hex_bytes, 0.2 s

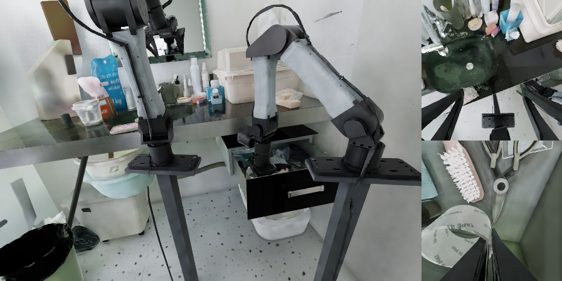R 155 467 587, 0 99 12, 29 12 -95, 7. L -151 -27 731, 10 89 45, 98 -1 -20, 98. Camera 539, -4 42 91, 100 10 0

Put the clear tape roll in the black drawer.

80480C8898097F9816FFF800800800800800800000
